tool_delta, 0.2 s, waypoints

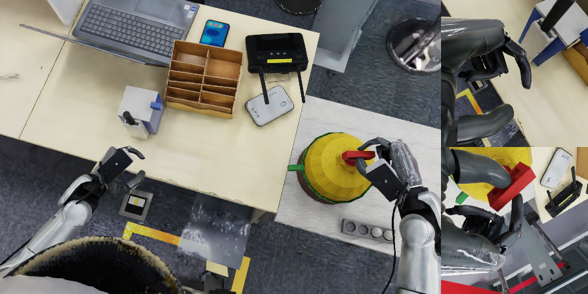R 314 763 212, -66 67 34, 15 -32 94, 14, tips 63 132 72, 21 149 111, 8 114 53, -11 115 52, -33 111 53. L -207 891 218, 86 50 6, 7 0 -100, 29, tips 47 -111 94, 15 -142 115, -6 -101 57, -21 -103 55, -45 -99 55. Camera 1002, 0 96 29, 100 0 0

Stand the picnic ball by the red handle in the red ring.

R496499503500500500486t500500500i500500500 L500500500500500500504t500499499i500500500
